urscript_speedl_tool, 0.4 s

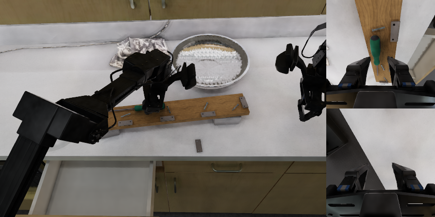R 369 580 430, 0 100 -1, 37 1 93, 62. L -85 622 498, -21 97 8, 1 8 -100, 45. Camera 715, -4 79 61, 100 6 0

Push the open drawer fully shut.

speedl(in_tool([0.000, 0.000, 0.000, 0.00, 0.00, 0.00]), a=5) # right
rq_move(8) # right
speedl(in_tool([-0.102, 0.087, -0.022, 0.00, 0.00, 0.06]), a=5) # left
rq_move(78) # left
